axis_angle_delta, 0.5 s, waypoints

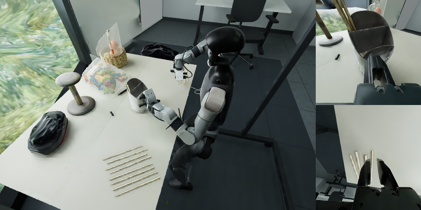R 217 -276 40, -1 -16 -99, 97 26 -5, 14. L 357 41 117, 76 -60 -22, -62 -79 1, 0. Camera 77 655 757, 21 -66 -72, -95 -30 0

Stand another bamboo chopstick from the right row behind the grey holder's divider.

right position: 0.0 -0.7 -2.7; rotation: -0.80 0.04 -0.60 1.2; gripper: 1.4
left position: -0.1 0.1 -0.4; rotation: 0.44 0.89 0.12 1.6
